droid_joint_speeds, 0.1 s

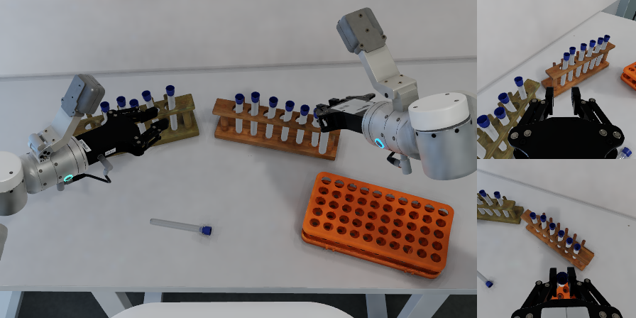R joints 76 50 -70 -108 107 42 -39, 544 -103 242, 68 35 -64, 45 -89 0, 14. L joints -29 41 20 -85 -33 19 -42, 577 164 177, 63 -74 -24, -76 -65 0, 23. Camera 24 7 878, 56 3 -83, 1 -100 -3

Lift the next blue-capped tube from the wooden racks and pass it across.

[-0.01, 0.06, 0.01, -0.01, -0.04, 0.01, 0.10, 1.00, 0.07, 0.05, -0.08, 0.12, 0.00, -0.11, 0.02, 0.68]
